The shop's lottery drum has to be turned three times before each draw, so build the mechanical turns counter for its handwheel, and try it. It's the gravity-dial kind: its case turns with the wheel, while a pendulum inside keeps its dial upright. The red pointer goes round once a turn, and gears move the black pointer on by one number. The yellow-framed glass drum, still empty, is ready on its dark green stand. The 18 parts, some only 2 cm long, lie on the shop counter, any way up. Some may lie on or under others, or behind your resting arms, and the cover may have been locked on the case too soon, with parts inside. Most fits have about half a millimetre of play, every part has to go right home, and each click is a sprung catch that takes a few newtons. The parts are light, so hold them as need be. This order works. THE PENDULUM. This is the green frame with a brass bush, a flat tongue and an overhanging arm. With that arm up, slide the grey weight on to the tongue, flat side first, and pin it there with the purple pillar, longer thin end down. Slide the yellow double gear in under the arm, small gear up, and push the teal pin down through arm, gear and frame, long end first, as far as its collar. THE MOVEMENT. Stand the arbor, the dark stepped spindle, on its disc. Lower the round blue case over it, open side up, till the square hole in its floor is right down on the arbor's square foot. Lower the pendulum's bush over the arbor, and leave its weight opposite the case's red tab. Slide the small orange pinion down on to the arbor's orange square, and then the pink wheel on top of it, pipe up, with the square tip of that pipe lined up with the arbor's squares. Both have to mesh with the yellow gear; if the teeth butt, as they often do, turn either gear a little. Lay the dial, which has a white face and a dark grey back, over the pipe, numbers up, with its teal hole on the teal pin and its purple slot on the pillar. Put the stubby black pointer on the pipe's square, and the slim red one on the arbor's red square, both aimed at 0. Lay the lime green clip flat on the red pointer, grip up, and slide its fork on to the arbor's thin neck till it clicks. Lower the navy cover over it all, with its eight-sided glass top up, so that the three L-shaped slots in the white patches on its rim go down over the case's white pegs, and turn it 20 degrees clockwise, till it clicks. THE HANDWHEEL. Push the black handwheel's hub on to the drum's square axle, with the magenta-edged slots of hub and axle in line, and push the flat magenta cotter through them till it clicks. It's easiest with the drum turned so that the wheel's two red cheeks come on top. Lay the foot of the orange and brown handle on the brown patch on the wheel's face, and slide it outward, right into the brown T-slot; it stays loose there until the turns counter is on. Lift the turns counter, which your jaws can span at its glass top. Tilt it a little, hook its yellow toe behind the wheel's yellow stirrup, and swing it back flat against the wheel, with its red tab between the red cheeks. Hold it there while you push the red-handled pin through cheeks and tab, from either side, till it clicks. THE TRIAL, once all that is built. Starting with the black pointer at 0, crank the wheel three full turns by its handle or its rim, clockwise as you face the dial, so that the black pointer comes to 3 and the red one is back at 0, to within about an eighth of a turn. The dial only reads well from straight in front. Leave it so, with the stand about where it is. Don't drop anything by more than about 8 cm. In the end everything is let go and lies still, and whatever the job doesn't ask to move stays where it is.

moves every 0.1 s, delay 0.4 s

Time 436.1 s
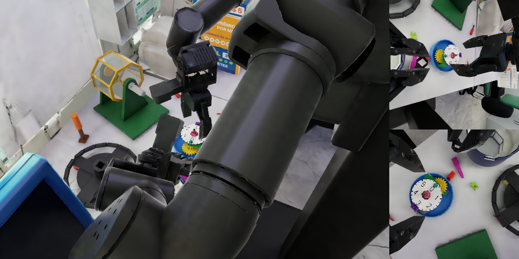C550 R500695409498600495454504589096e540608475 L494687378529571564590501457026e495583277

R529510500506507501500e511505502 L518503506503508504490
R530510507510511504500e514506504 L520505507504512508490
R527509505507507501500 L518502507503509504490
R526507508504507502500 L516502507502508504490
R526506519506510506500 L517504508503511508490
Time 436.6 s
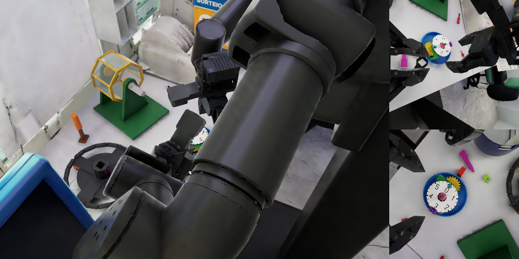C550 R511696411494599510469489595096e548613476 L503685380533571563580515441026e495583277

R528507516504508503500 L516501509503509506490
R519501522501505504500 L512501511501507506490
R515497530499506506500e523486529 L509502512500508508490
R520498531498507505500e526484529 L511499514500508507490
R513493532495504505500 L505498518497507507490
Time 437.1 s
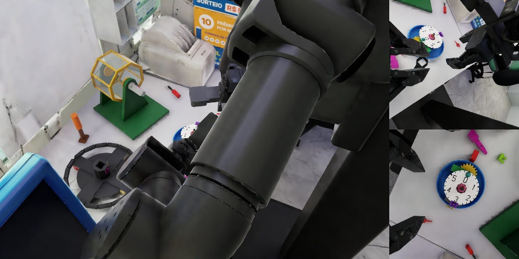C550 R524700416489597522488476596096e555613481 L511687383535572560565527429026e495587279

R508489533491502505500 L501497523494507507490
R503488531492502504500 L499494525495505506490
R502487530491500504500 L494492527493503504490
R498484531488499505500 L489491529489502503490
R499486530491500504500 L489489529493502503490e493523528
